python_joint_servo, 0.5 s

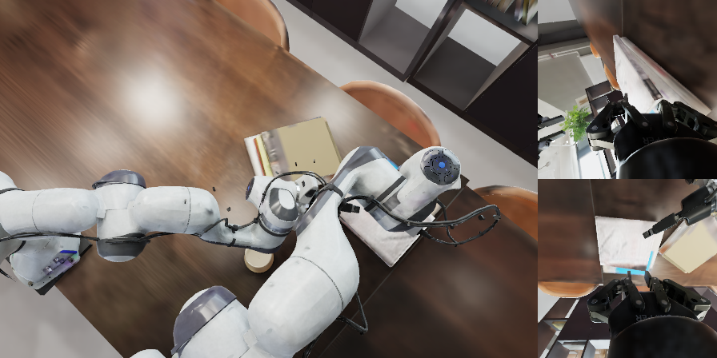R joints -11 25 3 -89 1 126 -10, 726 -413 269, 20 0 -98, 1 100 0, 34. L joints -47 77 0 -41 -119 172 49, 670 -353 77, 52 -75 -40, 3 48 -87, 55. Camera 300 -326 1198, 24 20 -95, 64 -77 0
right.servo_j([-0.193, 0.442, 0.047, -1.551, 0.023, 2.200, -0.181])
right.gripper.move(0.034)
left.servo_j([-0.821, 1.345, 0.001, -0.718, -2.077, 2.997, 0.853])
left.gripper.move(0.055)

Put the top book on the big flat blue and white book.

left.servo_j([-0.736, 1.098, -0.039, -1.061, -2.257, 2.974, 1.161])
